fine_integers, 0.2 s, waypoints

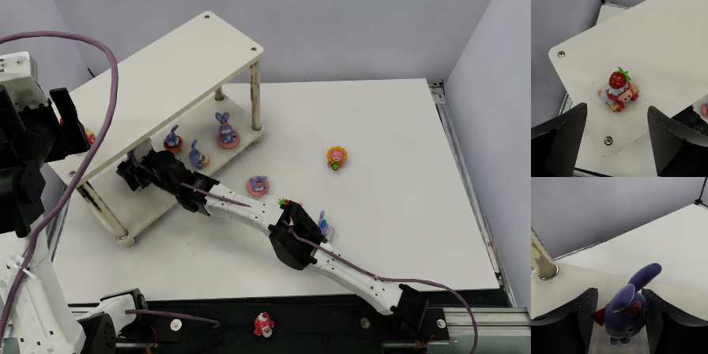R 377 366 111, 51 86 -9, 86 -51 -1, 45. L 239 358 434, 88 20 -43, 22 -97 0, 64. Camera -165 9 952, 51 0 -86, -1 -100 0
37675,36635,11080,-16776,-9439,-15174,4479,23861,35845,43408,-25412,-2919,-16115,6438

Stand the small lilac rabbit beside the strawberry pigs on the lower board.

37543,36712,9289,-16809,-9794,-15042,0,24069,35902,43244,-25485,-2753,-15928,6436
